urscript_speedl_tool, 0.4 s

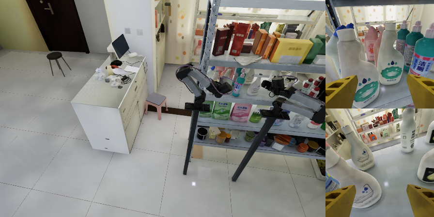R 890 873 1212, 17 30 94, 94 25 -25, 74. L 488 853 1200, 39 9 92, 92 2 -39, 72. Camera 1031, 0 69 72, 100 0 0

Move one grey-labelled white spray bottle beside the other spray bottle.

speedl(in_tool([-0.003, -0.008, 0.001, 0.02, -0.01, -0.02]), a=5) # right
rq_move(54) # right
speedl(in_tool([0.000, 0.000, 0.000, 0.00, 0.00, 0.00]), a=5) # left
rq_move(59) # left
